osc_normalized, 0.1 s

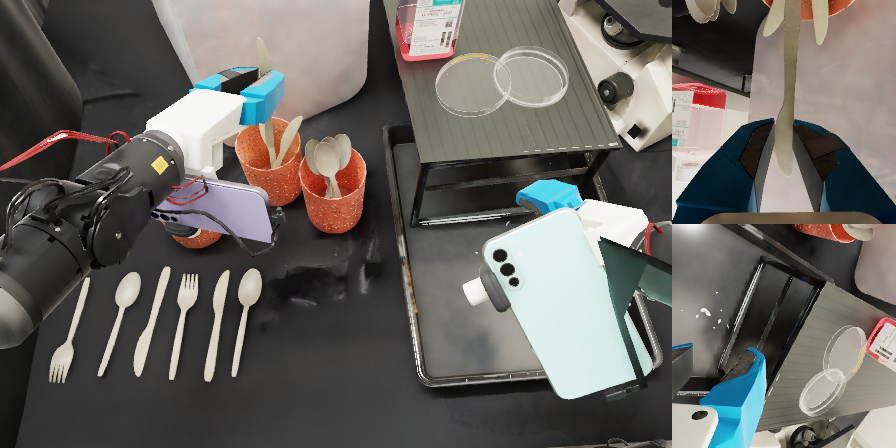R 261 -234 195, 62 10 -78, 70 37 60, 45. L 456 63 235, 83 -36 -44, 36 93 -8, 14. Camera 3 -7 715, 46 -1 -89, -7 -100 -3

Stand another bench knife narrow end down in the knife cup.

[0.000, 0.000, 0.000, 0.000, 0.000, 0.000, 0.36, -0.002, -0.006, -0.008, 0.000, 0.000, 0.000, 0.88]
